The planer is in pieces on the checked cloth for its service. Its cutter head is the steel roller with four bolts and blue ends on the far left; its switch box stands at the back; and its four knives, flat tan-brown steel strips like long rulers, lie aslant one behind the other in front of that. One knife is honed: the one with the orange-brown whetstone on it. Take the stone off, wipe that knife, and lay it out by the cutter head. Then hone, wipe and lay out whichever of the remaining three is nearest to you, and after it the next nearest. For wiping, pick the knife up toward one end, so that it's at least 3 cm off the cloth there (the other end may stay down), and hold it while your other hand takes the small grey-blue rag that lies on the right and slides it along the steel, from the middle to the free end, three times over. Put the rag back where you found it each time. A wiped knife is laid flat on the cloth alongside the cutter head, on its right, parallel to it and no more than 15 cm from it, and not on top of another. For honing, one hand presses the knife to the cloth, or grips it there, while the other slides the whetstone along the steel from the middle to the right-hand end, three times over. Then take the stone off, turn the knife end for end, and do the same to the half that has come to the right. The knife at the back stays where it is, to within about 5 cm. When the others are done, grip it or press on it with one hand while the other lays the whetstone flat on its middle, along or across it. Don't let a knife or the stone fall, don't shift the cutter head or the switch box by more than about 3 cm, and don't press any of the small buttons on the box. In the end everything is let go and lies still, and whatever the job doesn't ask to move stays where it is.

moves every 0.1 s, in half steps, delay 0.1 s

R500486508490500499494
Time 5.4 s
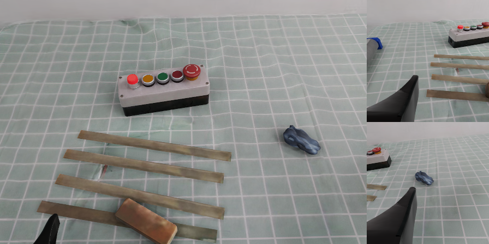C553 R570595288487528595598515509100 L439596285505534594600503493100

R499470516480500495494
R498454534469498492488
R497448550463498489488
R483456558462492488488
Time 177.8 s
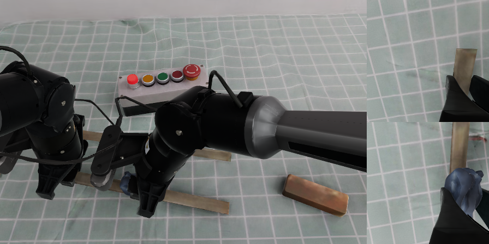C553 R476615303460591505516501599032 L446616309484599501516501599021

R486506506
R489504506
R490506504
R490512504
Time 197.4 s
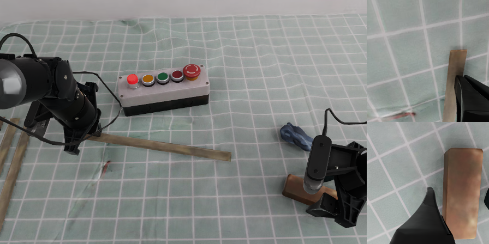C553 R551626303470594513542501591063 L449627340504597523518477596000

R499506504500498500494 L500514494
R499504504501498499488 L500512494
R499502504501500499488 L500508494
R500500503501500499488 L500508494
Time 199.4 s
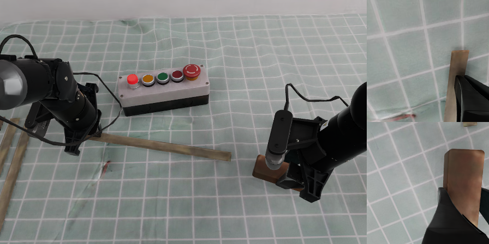C553 R536618310469594511536501593038 L449627340504597523518477596000

R423488534503492500500 L500508494
R421488533503492500500 L500508494
R424488533500492500500 L500508494
R423488531500492500500 L500506494
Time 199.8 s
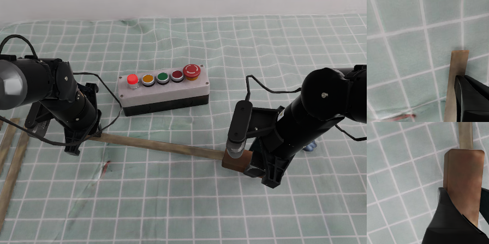C553 R523618316469594510531500595038 L449627340504597523518477596000

R423486531500492500500 L500508494
R423486531501492501500 L500508494
R423486531501492501500 L500508494
R424486533503490500500 L500508494
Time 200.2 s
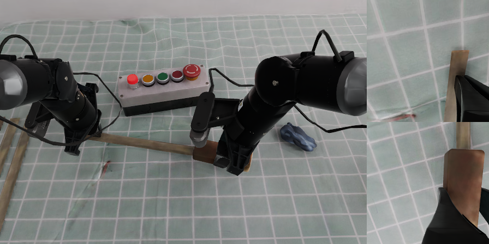C553 R510618321469595508527501596038 L449627340504597523518477596000

R423484531503490500500 L500508494
R423484531503492500500 L500508494
R424482530501492501500 L500508494
R427482530500492500500 L500508494
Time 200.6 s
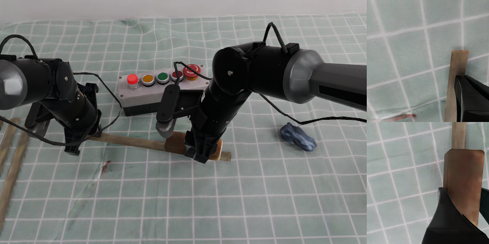C553 R497619326469595506522501598038 L449627340504597523518477596000

R451482519500494500500 L500508494
R457484516 L500508494
R458486515503496500500 L500508494
R458486515 L500508494
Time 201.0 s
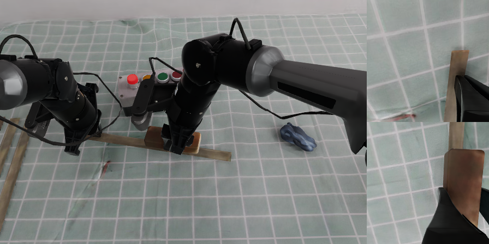C553 R488619330469595504519502598038 L449627340504597523518477596000

R465484511 L500508494
R472484506 L500508494
R475484506 L500508494
R477484506 L500508494
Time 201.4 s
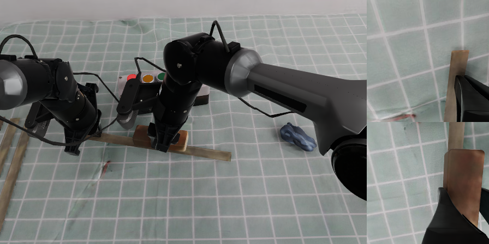C553 R482621332470595504518502598038 L449627340504597523518477596000

R480484506 L500508494
R482484505 L500508494
R482484505 L500508494
R482482505 L500508494
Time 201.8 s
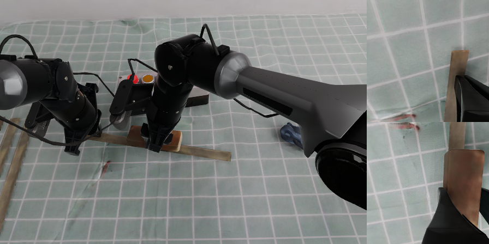C553 R479622332470595504518502598038 L449627340504597523518477596000

R486480503 L500508494
R492478503 L500508494
R496478502 L500508494
R496476502 L500508494
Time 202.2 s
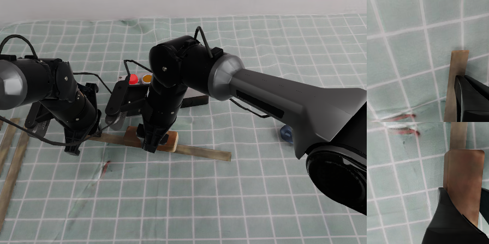C553 R478622332470595504518502598038 L449627340504597523518477596000

R497476503 L500508494
R497476503 L500508494
R497480503 L500508494
R499484501 L500506494
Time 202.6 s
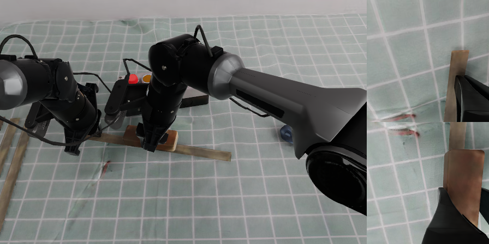C553 R477622333470595504518501598038 L449627340504597523518477596000

R497486500 L500508494
R499488501 L500508494
R500494500 L500508494
L500508494
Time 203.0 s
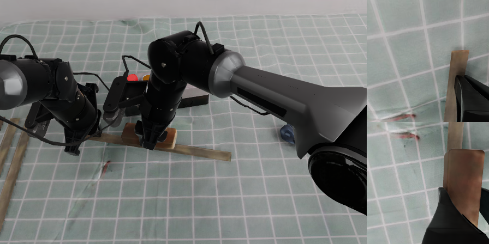C553 R477620333469595505518501598038 L449627340504597523518477596000

L500508494
L500508494
L500508494
R503512500 L500508494
R503520500 L500508494
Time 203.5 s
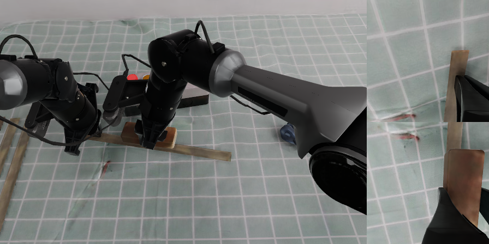C553 R477620333469595505518500598038 L449627340504597523518477596000

R504524501 L500508494
R502518504 L500508494
R500518506 L500508494
R500518506 L500508494
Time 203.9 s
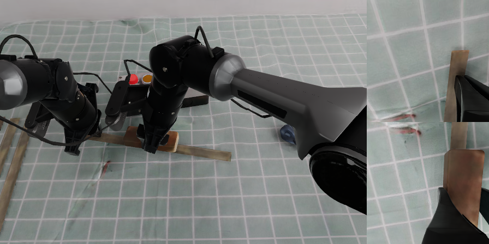C553 R478622332470595505518501598038 L449627340504597523518477596000

R503522506 L500508494
R503524506 L500508494
R503520506 L500508494
R502514507 L500508494
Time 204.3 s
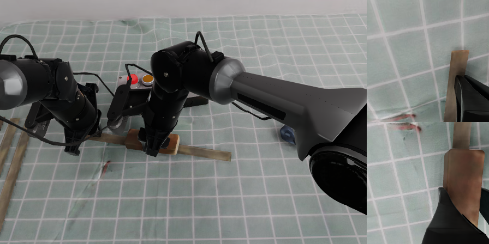C553 R478624332470595505518501598038 L449627340504597523518477596000

R502510507 L500508494
R502508507 L500508494
R502508507 L500508494
R502508507 L500508494
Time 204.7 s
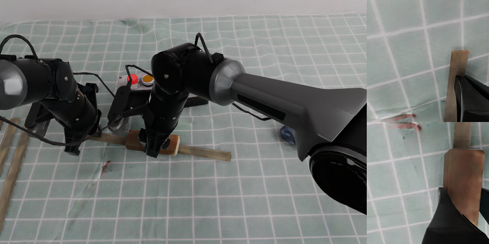C553 R478625332470595505518500598038 L449627340504597523518477596000

R502508504 L500508494
R499508501 L500508494
R500506500 L500508494
R500504500 L500508494
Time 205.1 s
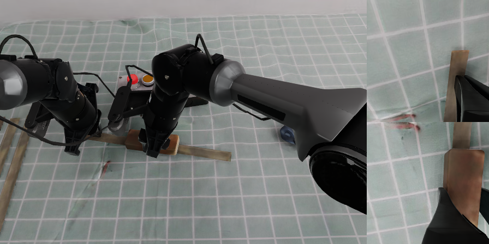C553 R478625332469595506518500598038 L449627340504597523518477596000

L500508494
L500508494
L500508494
L500508494
R499500499500498500524 L500508494
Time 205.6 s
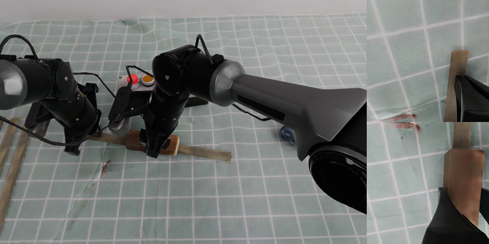C553 R478626332469595505518500598038 L449627340504597523518477596000

R499500499500498500524 L500508494
R500500500500498500514 L500508494
L500508494
L500506494
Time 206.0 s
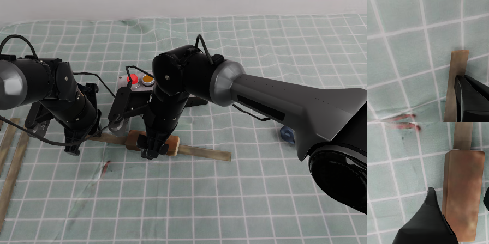C553 R478625332469595505517500599061 L449627340504597523518477596000

L500506494
R500480500 L500508494
R500460500 L500508494
R513444495 L500506494
R527436490 L500506494
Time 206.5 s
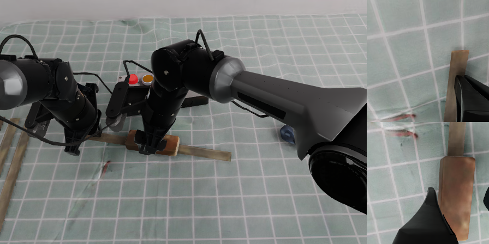C553 R477622333467594507517499599061 L449627340504597523518477596000

R548444485 L500486494
R565460482 L500464494
R576474479 L497446480
R576482479 L495426470
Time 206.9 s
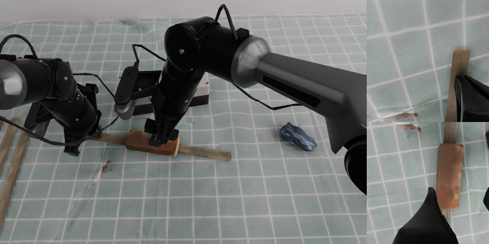C553 R484613331468595506517500599061 L449627338504598521518479596000

R573482481 L492424459504500498540
R570480482 L488434447503498500540
R548486488 L491454458503498500538
R537488488 L491460463503500500519
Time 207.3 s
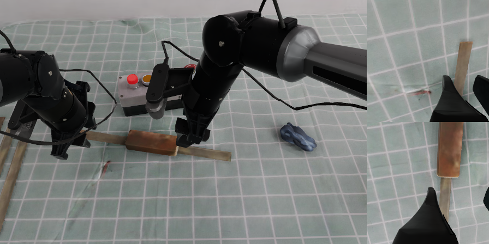C553 R496609329469595505517500599061 L448618331504598520518479596037

R534492488 L489462465503500500506
R532494487 L489460465
R527494490 L490464473
R517498494 L491468478
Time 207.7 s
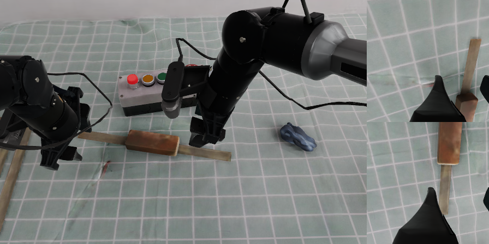C553 R501608327469595505517500599061 L447615325504598520518479596048

R508500494 L493470482
R504502493 L493472485
R503502494 L493472487
R503502494 L493472487
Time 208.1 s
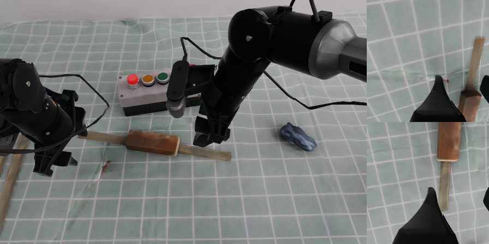C553 R502607327469595505517500599061 L447613321504598520518479596048

R503502494 L493472485
R503500497 L493474487
L494478492
L496480499
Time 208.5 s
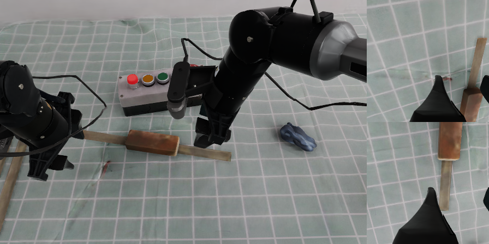C553 R503607327469595505517500599061 L446612319504598520518479596048

L496480502
L496480502
L496480502
L497484503
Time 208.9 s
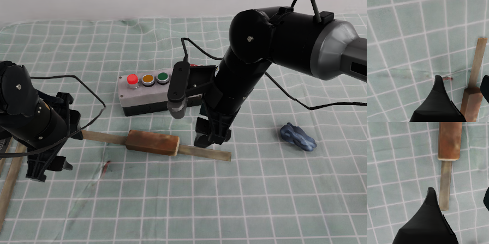C553 R503607327469595505517500599061 L446611319504598520518479596048

L499488504
L500490506
L500494506
L500496503
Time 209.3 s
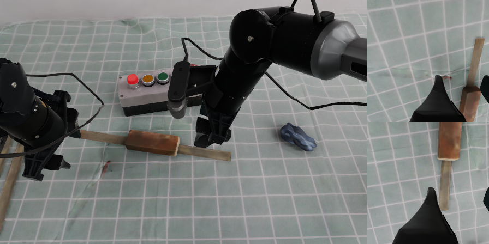C553 R503607327469595505517500599061 L446610319504598521518479596048

hold
hold
hold
hold
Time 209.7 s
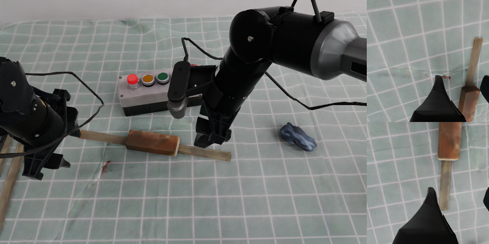C553 R503607327469595505517500599061 L446609319504598521518478596048

hold
hold
hold
hold
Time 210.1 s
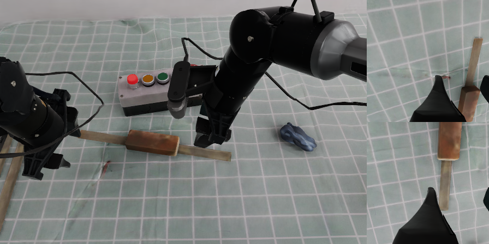C553 R503607327469595505517500599061 L446609319504598521518478596048

hold
hold
hold
hold
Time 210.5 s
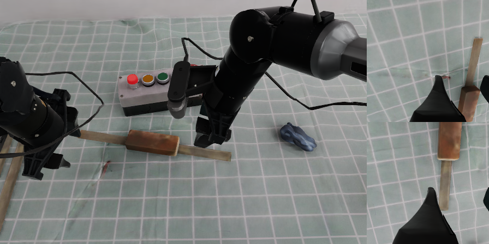C553 R503607327469595505517500599061 L446609319504598521518478596048

done
